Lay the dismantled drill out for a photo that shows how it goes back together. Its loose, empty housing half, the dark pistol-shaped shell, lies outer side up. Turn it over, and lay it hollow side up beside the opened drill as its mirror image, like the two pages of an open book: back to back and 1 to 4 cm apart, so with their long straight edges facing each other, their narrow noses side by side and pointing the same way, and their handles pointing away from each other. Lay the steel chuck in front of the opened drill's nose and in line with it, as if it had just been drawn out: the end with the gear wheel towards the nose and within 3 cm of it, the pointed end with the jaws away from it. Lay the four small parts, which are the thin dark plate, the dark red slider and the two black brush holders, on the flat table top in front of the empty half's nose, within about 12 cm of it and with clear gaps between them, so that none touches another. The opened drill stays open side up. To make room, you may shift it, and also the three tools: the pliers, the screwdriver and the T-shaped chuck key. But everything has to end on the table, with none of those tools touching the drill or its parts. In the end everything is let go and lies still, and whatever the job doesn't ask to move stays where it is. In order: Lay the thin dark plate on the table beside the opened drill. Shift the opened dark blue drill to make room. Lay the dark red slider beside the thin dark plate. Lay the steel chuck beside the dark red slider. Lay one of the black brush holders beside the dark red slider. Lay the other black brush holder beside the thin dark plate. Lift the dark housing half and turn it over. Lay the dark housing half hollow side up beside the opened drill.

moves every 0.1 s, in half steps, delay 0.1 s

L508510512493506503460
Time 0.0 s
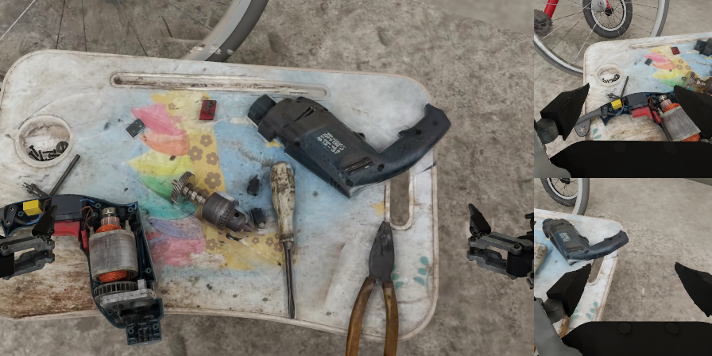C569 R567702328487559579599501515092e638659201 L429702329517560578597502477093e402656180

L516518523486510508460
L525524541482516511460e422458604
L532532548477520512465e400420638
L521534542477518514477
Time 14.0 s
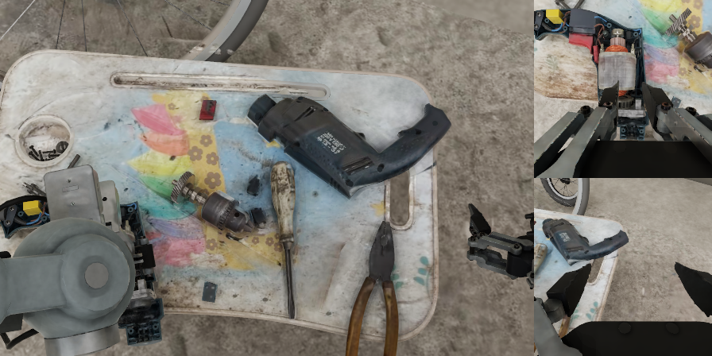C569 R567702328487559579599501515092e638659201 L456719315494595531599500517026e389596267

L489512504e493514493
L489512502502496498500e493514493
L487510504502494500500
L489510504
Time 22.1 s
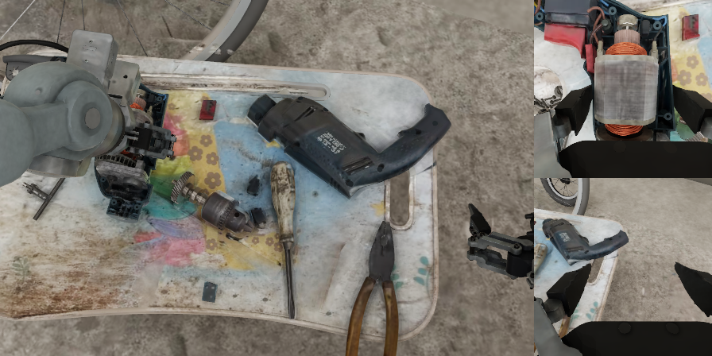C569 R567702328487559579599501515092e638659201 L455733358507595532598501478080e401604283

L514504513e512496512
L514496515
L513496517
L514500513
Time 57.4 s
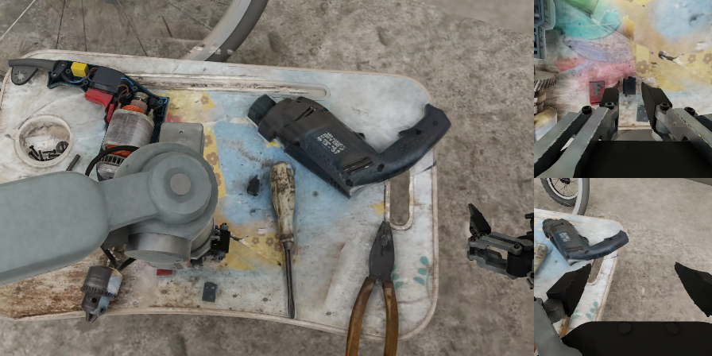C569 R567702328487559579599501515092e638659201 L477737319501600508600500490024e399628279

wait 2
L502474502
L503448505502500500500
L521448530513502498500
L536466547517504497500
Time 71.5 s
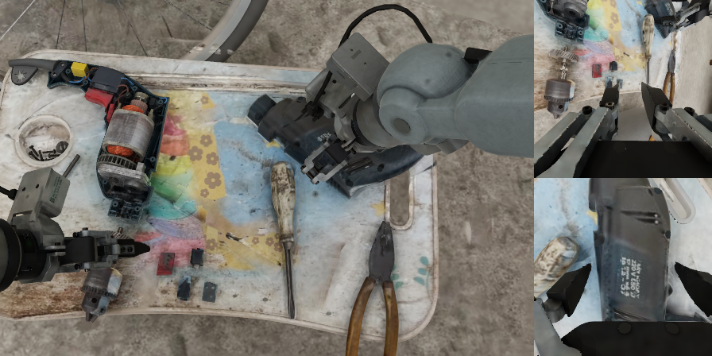C569 R519738358474594523568501574092e593603307 L464705313557579524582443492024e376611223

R500502498
R501502496
R500502498
R500502498
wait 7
R500502500500500498460
R500502500500500498460
R498500500500500500460
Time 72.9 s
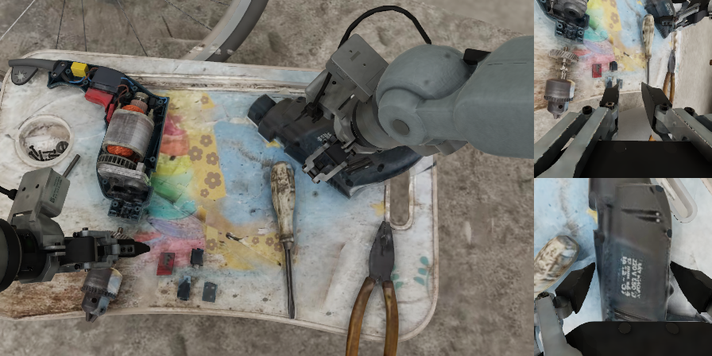C569 R519739358474594523568500574082e593604307 L464705313557579524582443492024e376611223

R500500500500500500460
R500500500500500500460
R500500500500500500460
hold
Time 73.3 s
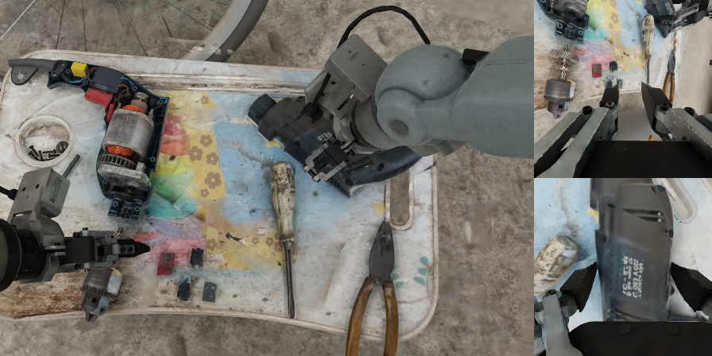C569 R519739358474594523568500574079e593603307 L464705313557579524582443492024e376611223

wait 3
R500472498 L508500501499500494540
R498444498502498502490 L516498503499500486540
R493424493508496512490 L518500503497498481537
R487424481511494518490 L518502503497498481519
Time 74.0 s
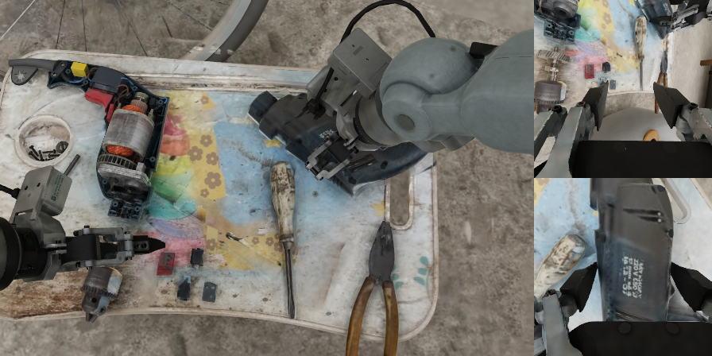C569 R519732357473593524567501574079e596600305 L466704313562574524578437492057e376611224

R487434469511492518490 L518502503497500483508
R480438462514490523490 L520500504498500479500
R478438455517490528490 L526498505498498475500
R488464465509494518490 L514506502497498485500
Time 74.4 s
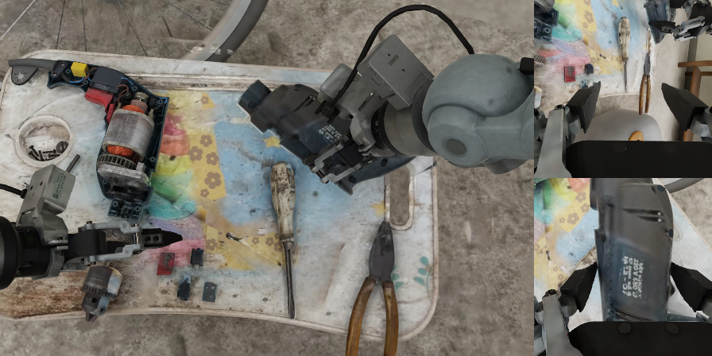C569 R516721353460587530563502578079e606594300 L471703314572566523569428493069e376612226

R490468464511492518490e554512469 L516504501497500483500
R482454462517488528490e568520459 L526496505498500475500
R481454446516490533490 L526502505496498475500
R480454444517488531490 L526502505497498473500
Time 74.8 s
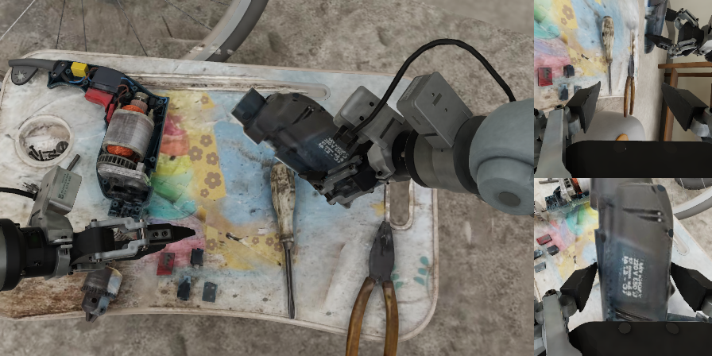C569 R513712346444575535557503582079e619596293 L475701315581554523556418494069e376614229

R482458444517488529490 L528500503497500473500
R481456448517488531490 L526504505497500473500
R483456446517490531490 L525502507497498473500
R485456449517490529490e542540461 L526504505495498473500
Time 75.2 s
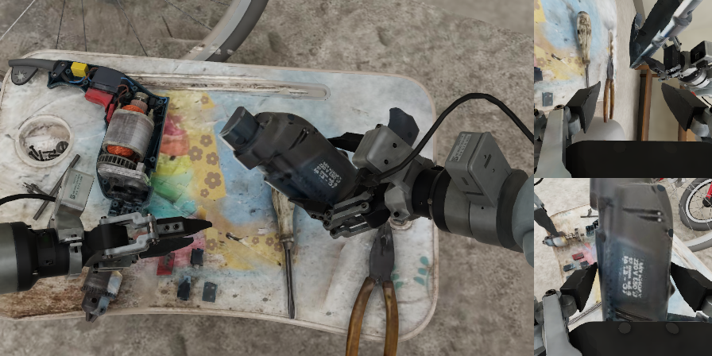C569 R509702335426555538548503588079e629600285 L482700316590536522538408496069e377618236

R483456448517488529490e535542466 L528500505497500473500
R482452452519490532490 L528502505497500473500
R482452454519490532490 L526502505497498473500
R484456452517490531490 L526502503497498473500
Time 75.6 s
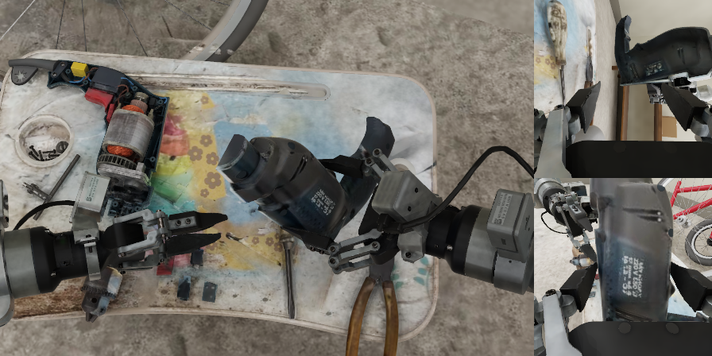C569 R504692323411528537538500592079e637609278 L489698317596515522516401498069e380625244

R487458457517490531490e519556473 L528500503497498473500
R488462463515490527490e520562469 L526502505496500475500
R493474481511496518490 L516504503497500485500
R495474485509496516490 L509506504498498489500
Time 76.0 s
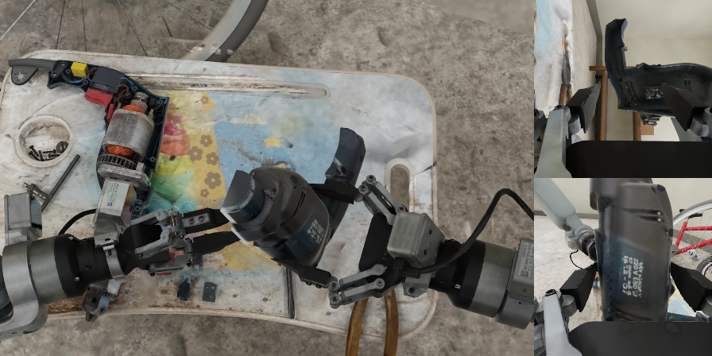C569 R501684314405506531531496595079e639619274 L494697318597498523498400500069e384633250

R493472482509496516490 L512500502499500486500
R491476484510496514490e509542475 L516502501499500486500
R492480486508496512490e512546468 L510502502498500489500
R499482494506498509490 L506502501497500493500e509506518
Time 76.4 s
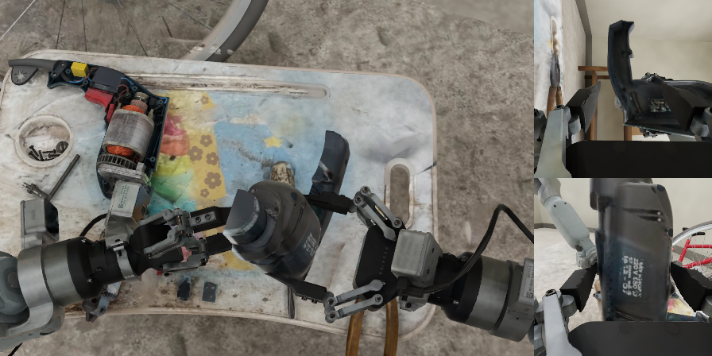C569 R500680309404495527528493596079e640625272 L497697318597489523488401501069e386637254

R499484496504498509490 L506500501499500494500e509504518
R497484493504498509490 L508500499501500494500
R496486491505498507490e506532477 L508502501499500494500
R495484493505498507490e508538469 L506502501499500494500
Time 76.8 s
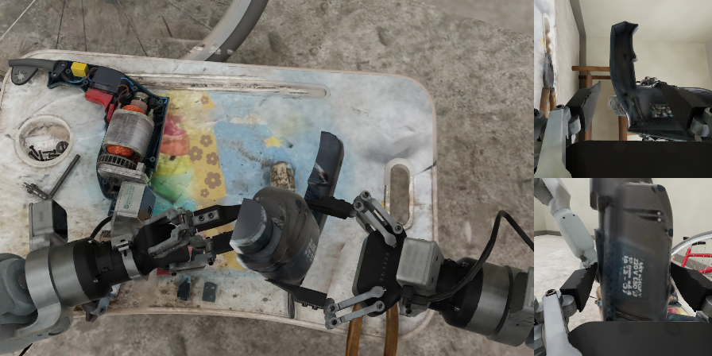C569 R499677307404489525526491596079e640629269 L498696319596485523484401502069e388639256

R498486498505500507490 L506502499499500494500
R500490502 L504502499
R499494504
R499494504
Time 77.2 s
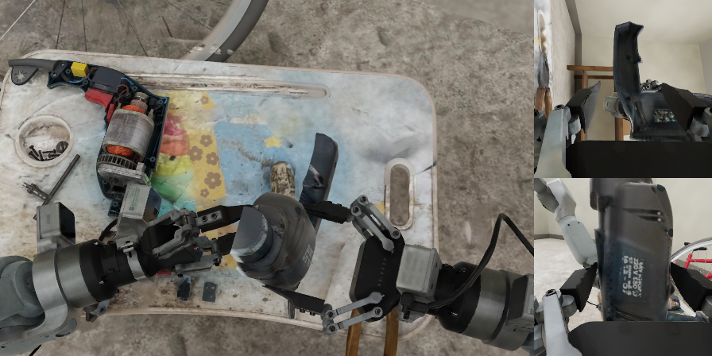C569 R499676306404485524526490596079e641633266 L499696319596482523481402502069e389641257

R499494504
R499494504
R499494504
R499492504
R499492504
R500494502
R500496502
R500496502
R500496502
R500496502
R500496502
R500496502
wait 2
L510500502
L520498504
L534496504498500502500
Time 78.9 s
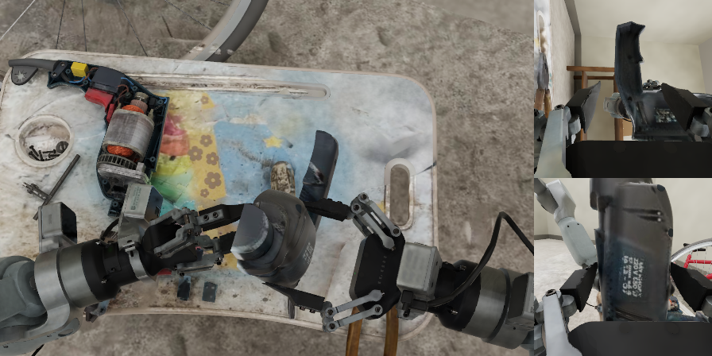C569 R499676306404485524526490596079e641633266 L500696319595481524480402502069e389641258

L538494505
L528492503
L522494504
L519496506498500502500
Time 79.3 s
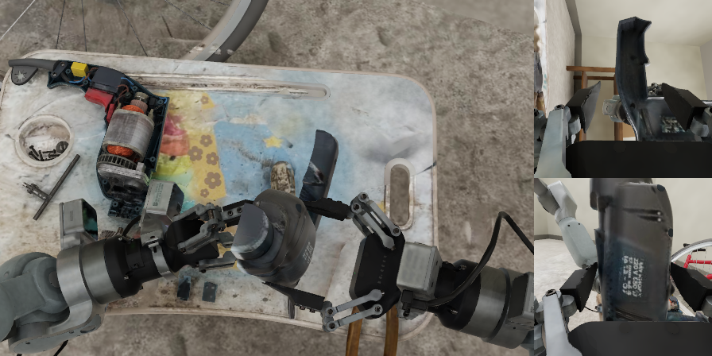C569 R499675306404485524526490596079e641633266 L506696320595482524481402503069e391642259

L522494504
L518496501
L514498501
L514496502
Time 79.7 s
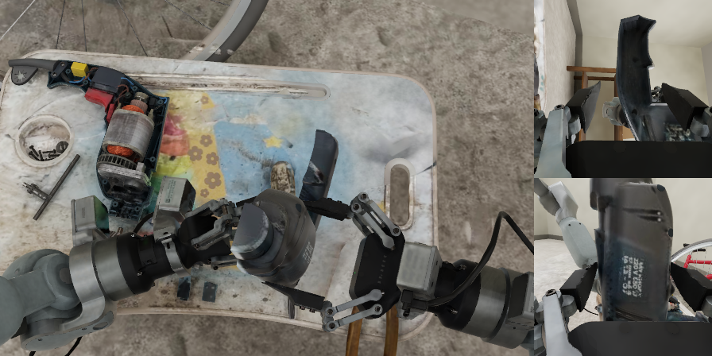C569 R499675306404485524526490596079e641633266 L509695321595483524481402504069e391643260

L516496503e505494515
L516496503498502500500e505494515
L510498500
hold
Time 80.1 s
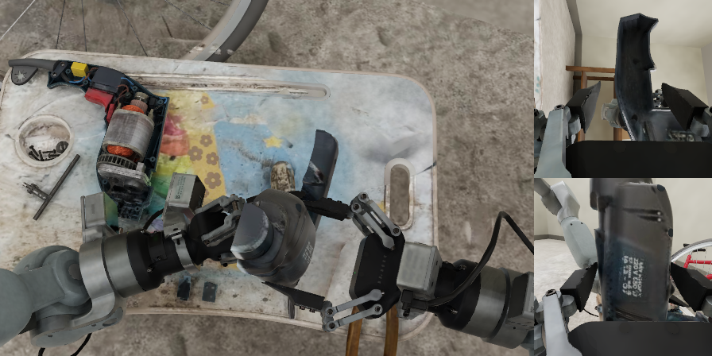C569 R499675306404485524526490596079e641633266 L512695321596483524481402505069e392642262

hold
hold
L500500498500500502460
L500500498500500502460
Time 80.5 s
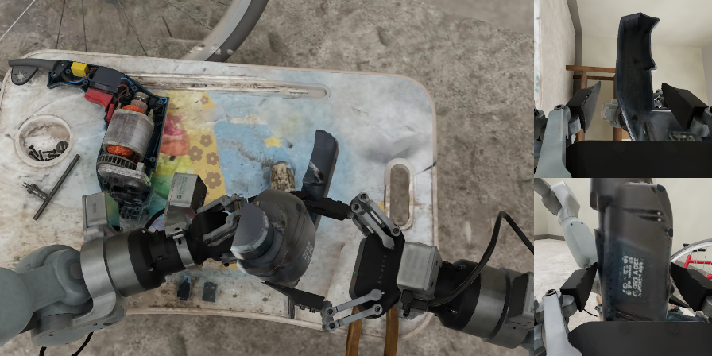C569 R499675306404485524526490596079e641633266 L512695321596483524481402505065e393642263

L498500500500500500460
L498504500502500500460
L498504500500500500460
L498504500500500502460
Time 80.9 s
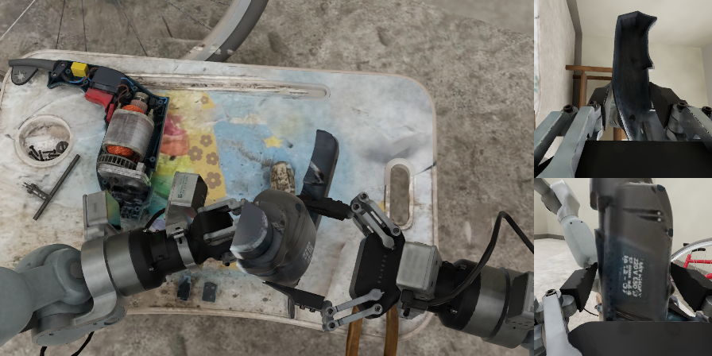C569 R499676307404485525526490596079e641633266 L512694321596483524481402505041e392642263

L498504500500500502460
L498504500
L498504500
L498504500
L498504500
L498504500
L498504500
L498504500
L498504500
R500500500500500500514 L498504500
R500500500500500500514 L498504500
R500500500500500500512 L498504500
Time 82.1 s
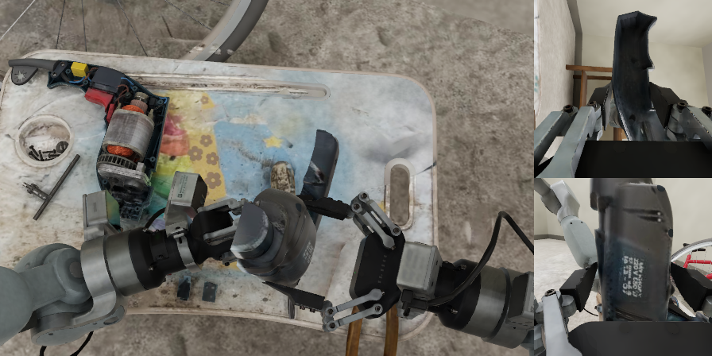C569 R499676307404485525526490596080e641633266 L512694321596483524481402505041e392642262

R502512502500500498505 L502494500
R502510502 L502494498
R500508500 L502494498
R500506500 L502494498
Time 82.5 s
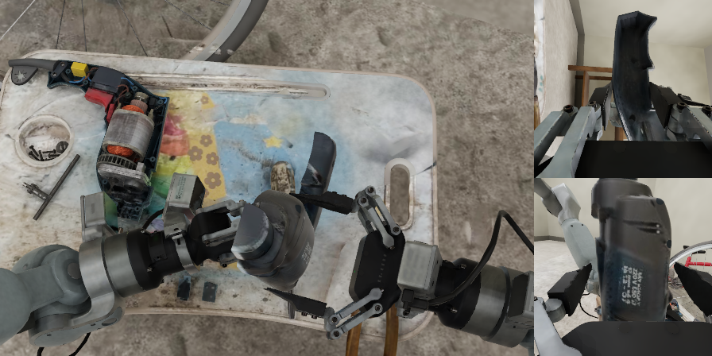C569 R499674306404483524526489596092e642634265 L512696321596484524483402505041e392642262

R521510496 L502494500
R543514489 L502494500
R565520489e537508419 L501498506506504501490
R573518491 L500500512513508506490
R560514496 L499498516511506506490
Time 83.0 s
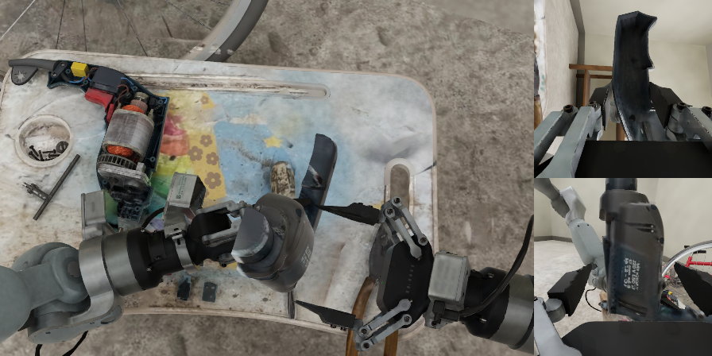C569 R507676303404483523524489596092e646634256 L512696321597485521484401503041e393642263

R559508500 L498500522515510509490
R569502500 L500506524520514514490
R562506505 L497502530518510511490
R562504507 L495502526518512511490
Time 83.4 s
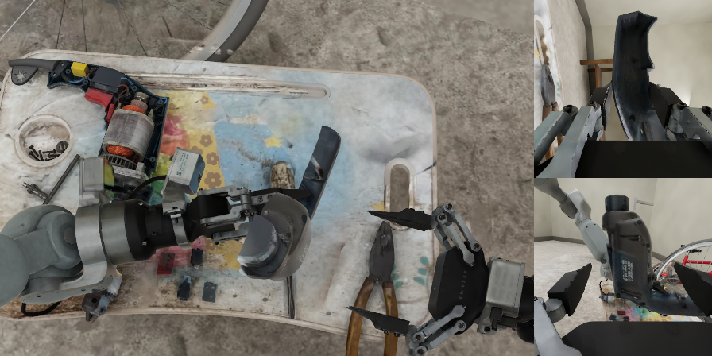C569 R519676302404483523525489596092e651636240 L511698325599492513493401493041e395640267

R568498504 L497506526520514514490
R561502509 L497502528516510511490e516480535
R550504507 L495504528520512512490e520478538
R544502502 L495510528525518517490
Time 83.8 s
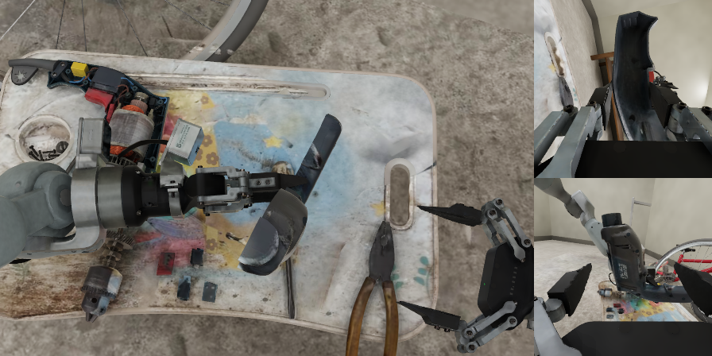C569 R530674303404483523525489596092e652635230 L510700329600500503501402481041e397638273

R530506503 L493510537527518519490
R511508504 L493510539527518519490
R504506501 L493510537527518519490
R502506500 L495508538527518519490
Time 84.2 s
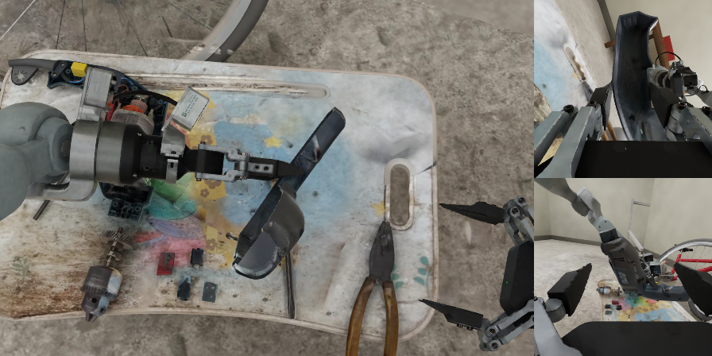C569 R535674304404483524526489596092e653635227 L509703335598515491510408462041e403634281

R502506500e497510483 L495508538527518519490
R502506500e495514481 L495508538527518519490
R502506500 L493508537527518519490
R502506498 L493510537527520519490
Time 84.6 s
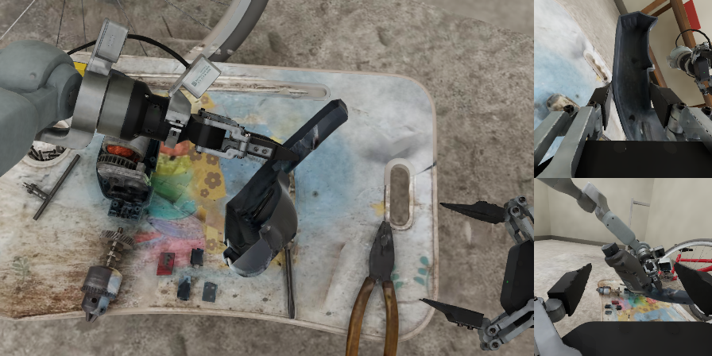C569 R535674304404483524526489596092e652636225 L507707342593532482517420443041e409630288

R502506498 L496510536527520519490
R500506498e497512483 L495508538527518519490
R502506498e494516479 L494508535527518519490
R502504500 L494508535527518519490
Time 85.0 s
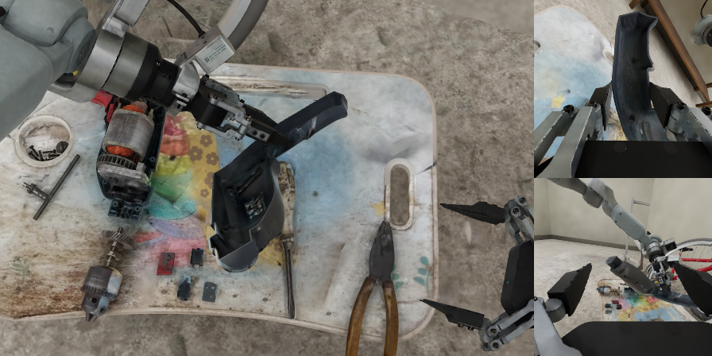C569 R535674304404484524526489596092e652637224 L506710348585547478519433428041e414626293

R500506500 L496510534527520519490
R500506500 L496510536527520519490
R500506500e493516481 L496510536527518519490
R502506500e492520476 L496510536527518519490
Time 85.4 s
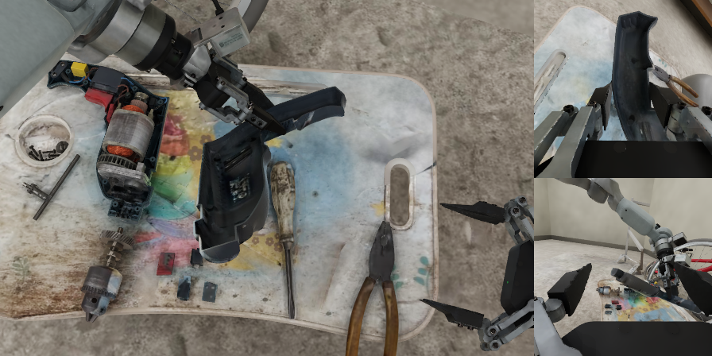C569 R535674304404484524526489596092e651639222 L504713356572565478515454413041e421620299

R502504500 L496510534527518521490
R502506500 L498510534527518521490
R500506498 L498512532525520519490
R500506498e490520478 L499516530525520519490
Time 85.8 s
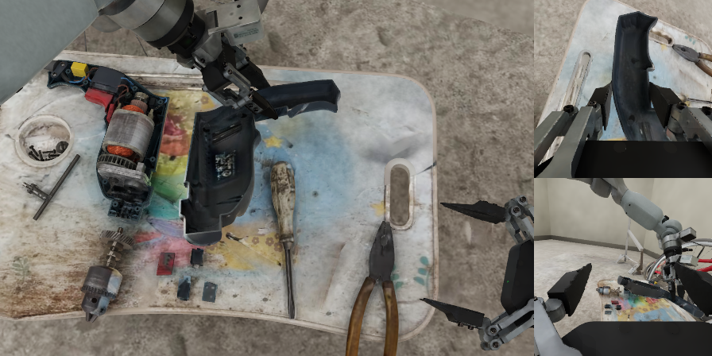C569 R535674304404483524526489596092e650642219 L502716363559579484509474404041e426615302

R500506498e489526472 L496520534527520519490
R502504500 L496520534527520519490
R502504500 L499530526523518518490
R500506500 L500534520518514513490
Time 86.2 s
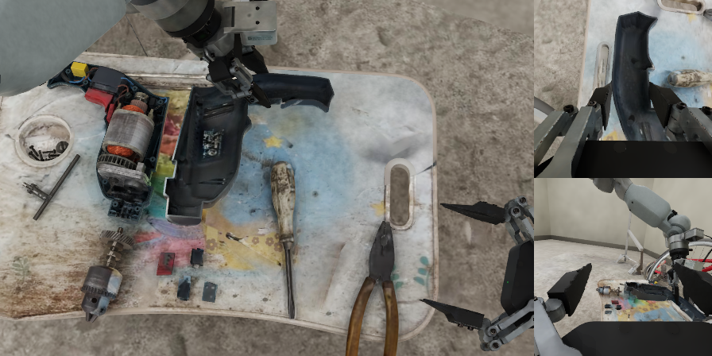C569 R535674304404484524526489596092e649645216 L500721370547588492499491400041e431612304

R500506500e486524475 L502526513511510508490
R500506498e483528471 L501524504505504505490
R504504501 L502522502e502524500
R502504500 L500524498e500526498
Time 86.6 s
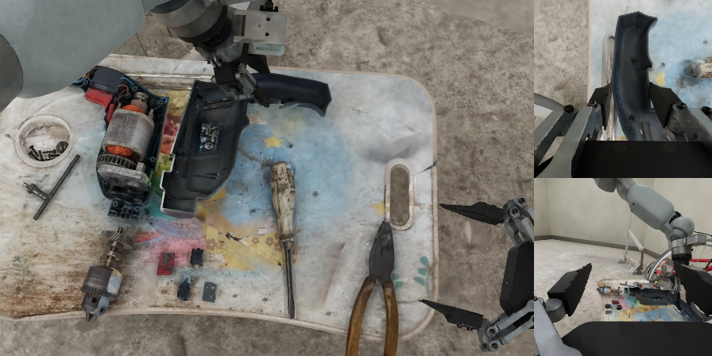C569 R535674304404484524526489596092e647649213 L500727373539592497492501400041e435613305

R500506500 L502518498
R500506500e484524477 L502512502
R500506498e481530472 L504510501
R504502501 L504512499
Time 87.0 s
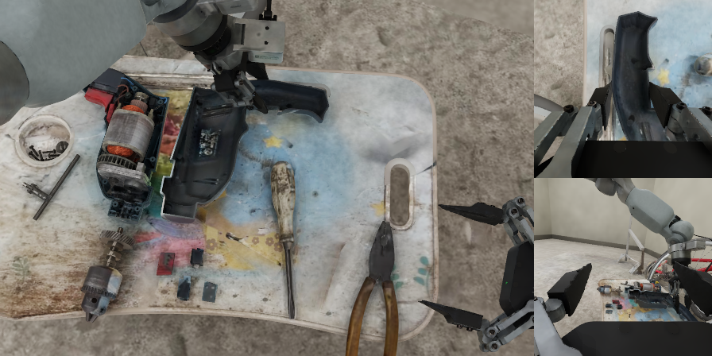C569 R535674303404484524525489596092e645651212 L500731373539592497492500400041e435616305

R502504500 L504514501
R500504500 L504510501
R500506498e489516484 L504504501
R500506498e489516484
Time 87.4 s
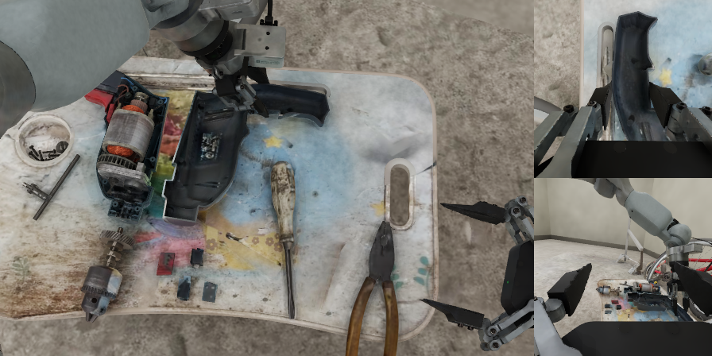C569 R535674304404484524526489596092e644653210 L500733373539592497492500400041e436618305

R502504500
R502504500
R500506500
R500506498
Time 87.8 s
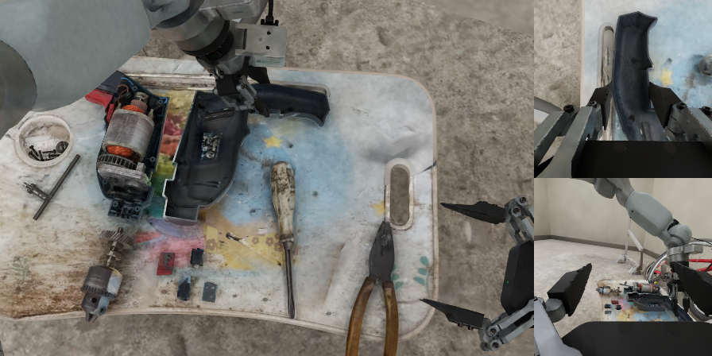C569 R535674304404484524526489596092e643655208 L500733373539592497492500400041e436618305

R500506498
R500506498
R500506498
R500506498
R500504500
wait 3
L500500500500500500514
L500500500500500500514
L500500500500500500513
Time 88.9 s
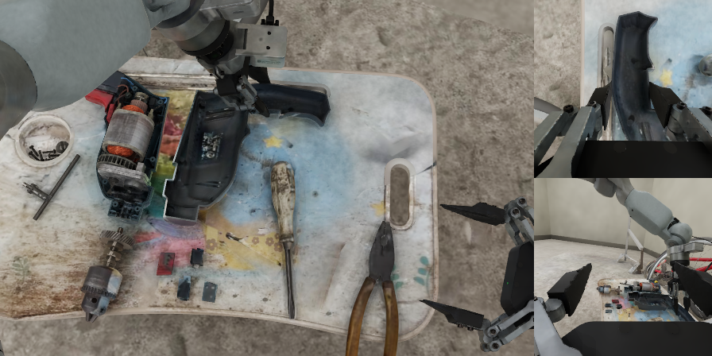C569 R535675304404484524526490596092e643655208 L500733373539592497492500400045e436618305

L500500500500500500506
hold
hold
hold
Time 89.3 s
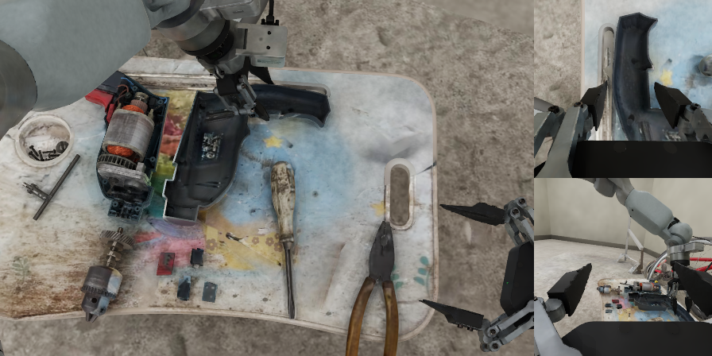C569 R535675304404484524526490596092e643655208 L500733373539592497492500400054e435617305

hold
L500472500
L500442500
L488408500
L479394494
L445408488
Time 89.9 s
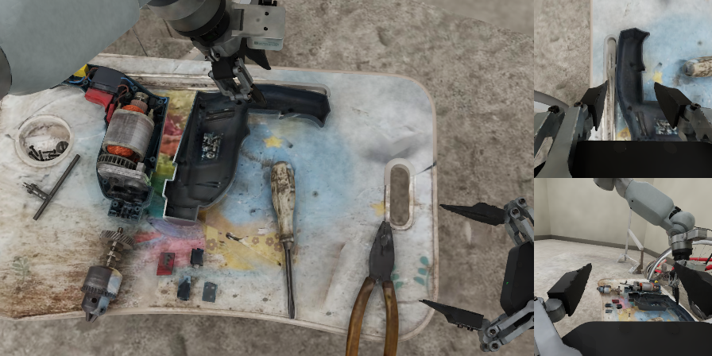C569 R535675304404484524526490596092e643655208 L498720373539592498492501400054e431610304

L420430482e426468462
L412462480e431488463
L438478483
L458486484
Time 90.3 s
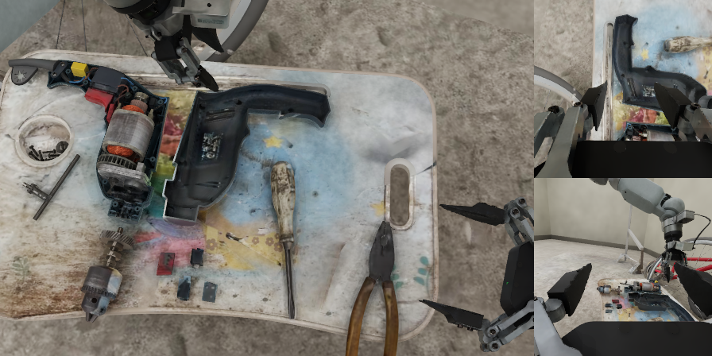C569 R535675304404484524526490596092e643655208 L484708371539592498492501400054e419603297

L461488489
L465490492
L471492493
L477496494
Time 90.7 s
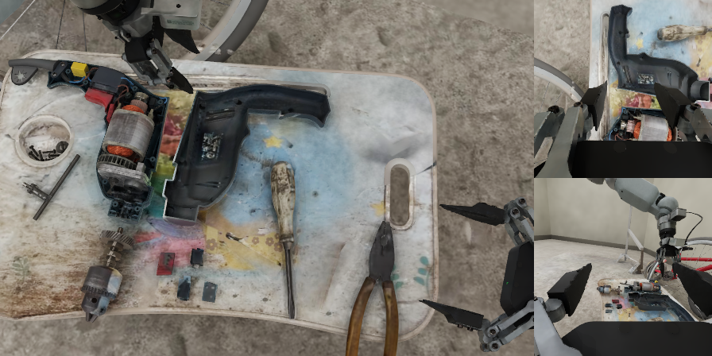C569 R535675304404484524526490596092e643655208 L477706369540592498492501400054e414602294

L481496494
L483496495
L483496495
L483496493
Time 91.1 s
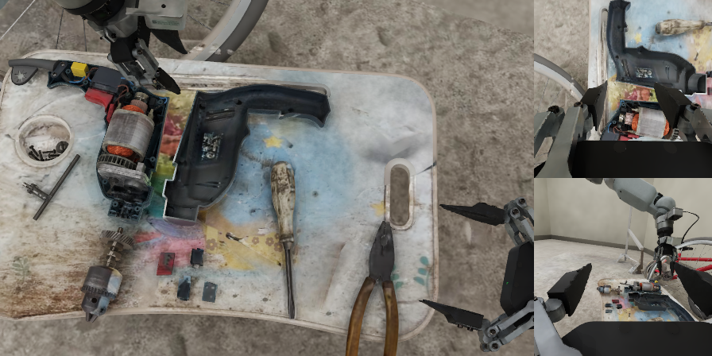C569 R535675304404484524526490596092e643655208 L473705368540592498492501400054e412601293

L483496493
L489498496
L494500497
L496500497
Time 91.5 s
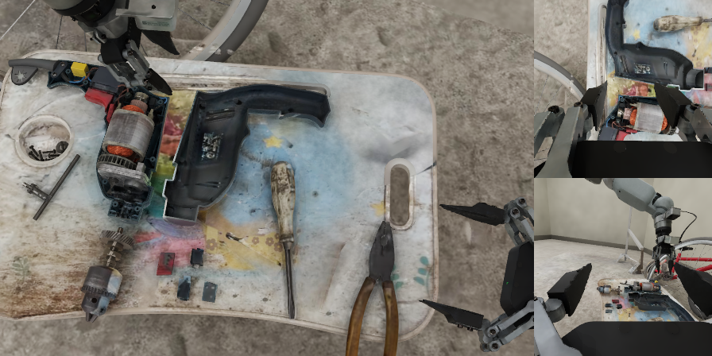C569 R535675304404484524526490596092e643655208 L471704368540592498492501400054e411601292

L496500497
L496500497
hold
hold
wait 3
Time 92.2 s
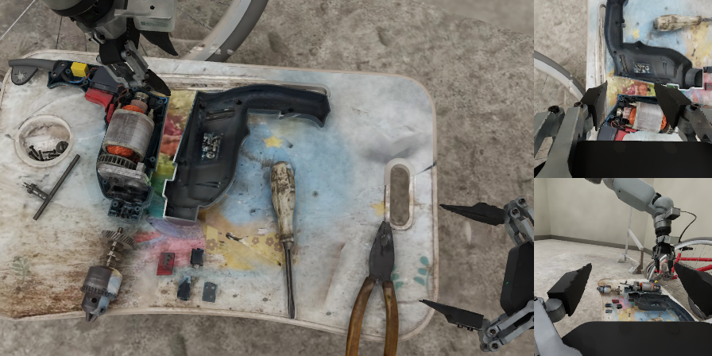C569 R535675304404484524526490596092e643655208 L471704368539592497492501400054e411601292

hold
hold
hold
hold
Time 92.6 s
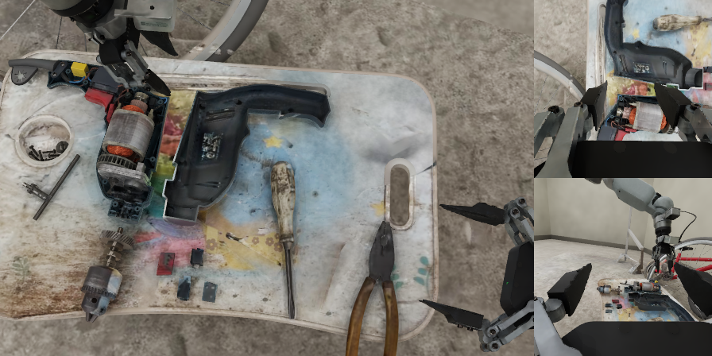C569 R535675304404484524526490596092e643655208 L471704368539592497492501400054e411600292

hold
hold
hold
hold
